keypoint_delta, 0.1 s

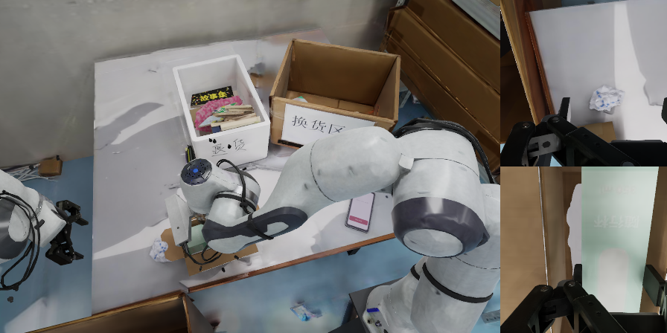R -110 902 366, 1 100 2, -34 -1 94, 60. L -441 797 291, 16 99 2, -15 0 99, 88. Camera 1032, 0 84 55, 100 0 0

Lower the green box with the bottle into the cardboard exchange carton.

R505413497498498499500501490 L500500500499500505501500496
